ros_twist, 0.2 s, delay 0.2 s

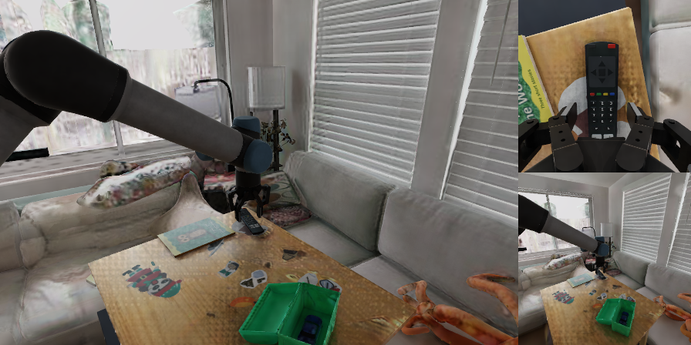R 707 277 32, -1 0 -100, 99 -11 -1, 58. Camera 322 -485 488, 45 82 -35, 87 -49 -2

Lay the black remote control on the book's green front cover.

twist: {linear: {x: 0.000, y: 0.000, z: 0.000}, angular: {x: 0.00, y: 0.00, z: 0.00}}
gripper: {position: 0.058}
